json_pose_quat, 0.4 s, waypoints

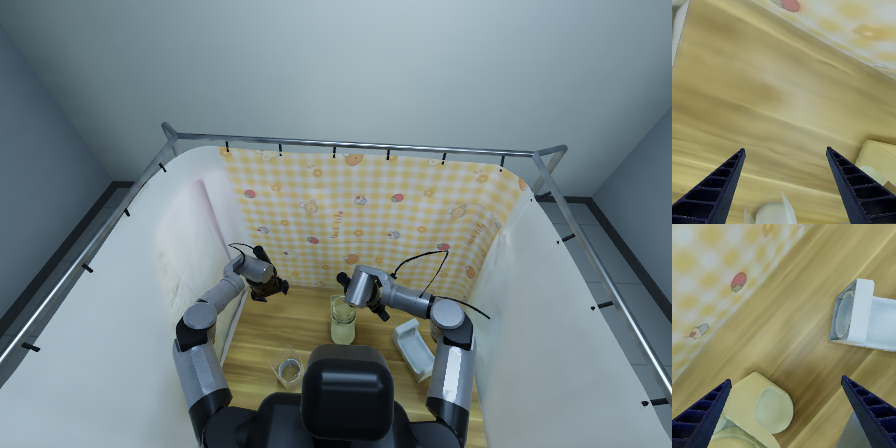R 474 -142 216, 31 -31 -90, -77 -64 -5, 102. L 519 258 157, 19 -9 -98, 35 -93 15, 80. Camera -60 -7 1278, 66 2 -75, 4 -100 1
{"right": {"position": [0.474, -0.142, 0.216], "rotation": [0.074, 0.880, -0.420, 0.210], "gripper": 0.102}, "left": {"position": [0.519, 0.258, 0.157], "rotation": [0.063, 0.977, 0.183, 0.084], "gripper": 0.080}}

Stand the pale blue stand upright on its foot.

{"right": {"position": [0.410, -0.227, 0.172], "rotation": [0.131, 0.828, -0.498, 0.222], "gripper": 0.070}, "left": {"rotation": [0.064, 0.978, 0.183, 0.084]}}
